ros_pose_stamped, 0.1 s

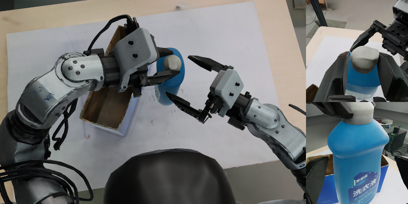R 268 -55 282, 61 78 -11, 79 -62 -2, 81. L 277 -30 337, 16 -90 -40, -98 -17 -1, 32. Camera 107 21 798, 22 -2 -97, -11 -99 0
right_pose: {position: {x: 0.2675, y: -0.0549, z: 0.2822}, orientation: {x: -0.674, y: -0.321, z: -0.597, w: 0.296}}
right_gripper: {position: 0.0811}
left_pose: {position: {x: 0.2774, y: -0.0299, z: 0.3372}, orientation: {x: 0.640, y: -0.540, z: 0.421, w: 0.349}}
left_gripper: {position: 0.0324}

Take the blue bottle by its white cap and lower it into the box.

right_pose: {position: {x: 0.2437, y: -0.0850, z: 0.3213}, orientation: {x: -0.667, y: -0.323, z: -0.601, w: 0.300}}
right_gripper: {position: 0.0818}
left_pose: {position: {x: 0.2774, y: -0.0298, z: 0.3372}, orientation: {x: 0.640, y: -0.540, z: 0.421, w: 0.349}}
left_gripper: {position: 0.0000}
